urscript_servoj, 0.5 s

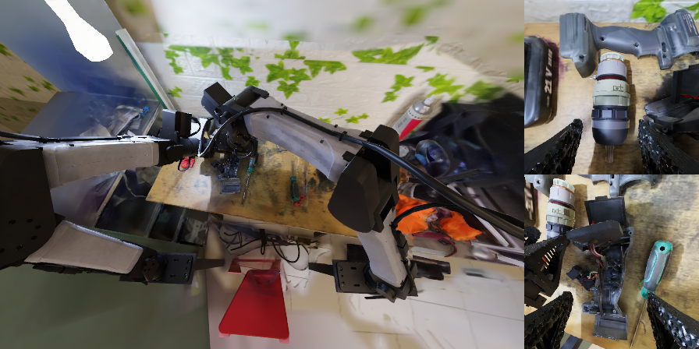R joints 50 133 123 -59 2 51, 350 100 104, 26 25 -93, 0 -97 -26, 76. L joints -12 98 50 -1 -1 -1, 413 222 50, 63 -13 -76, -20 -98 1, 57. Camera 34 -15 561, 45 5 -89, 4 -100 -3
servoj([0.8706, 2.3173, 2.1500, -1.0321, 0.0402, 0.8927]) # right
rq_move(48) # right
servoj([-0.2140, 1.7105, 0.8660, -0.0173, -0.0155, -0.0157]) # left
rq_move(101) # left

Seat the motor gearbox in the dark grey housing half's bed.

rq_move(46) # right
servoj([-0.2135, 1.7883, 0.8410, 0.0648, -0.0270, -0.0259]) # left
rq_move(100) # left
